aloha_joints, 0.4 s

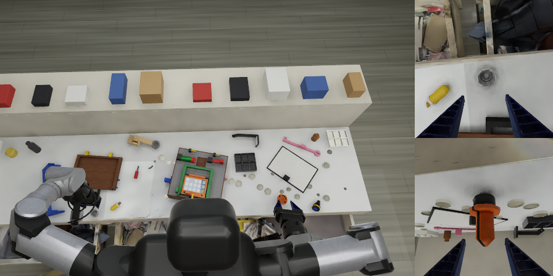R joints -26 -90 98 -128 47 63 -133, 257 -388 81, 70 -10 -70, 15 99 0, 51. L joints -68 85 -99 -82 -72 -58 87, 271 467 70, -25 1 -97, 6 100 0, 55. Camera -1 -26 1341, 42 -2 -91, -4 -100 1
[-1.185, 1.484, -1.725, -1.428, -1.260, -1.015, 1.513, 0.54, -0.450, -1.573, 1.704, -2.233, 0.825, 1.103, -2.313, 0.50]

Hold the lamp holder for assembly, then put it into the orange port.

[-1.185, 1.484, -1.725, -1.428, -1.260, -1.015, 1.513, 0.54, -0.460, -1.539, 1.695, -2.189, 0.813, 1.094, -2.308, 0.51]
